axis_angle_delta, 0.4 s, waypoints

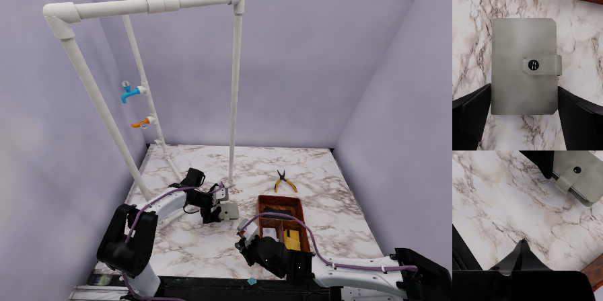R 161 24 106, 56 70 -43, 78 -62 1, 0. L 305 96 78, 7 -79 -61, -99 -10 3, 73. Camera -85 68 834, 71 0 -71, 2 -100 1

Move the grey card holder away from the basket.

right position: 0.0 0.0 0.0; rotation: 0.22 0.54 -0.82 0.3
left position: -3.8 1.9 -1.9; rotation: -0.15 0.02 -0.99 20.1; gripper: 6.2
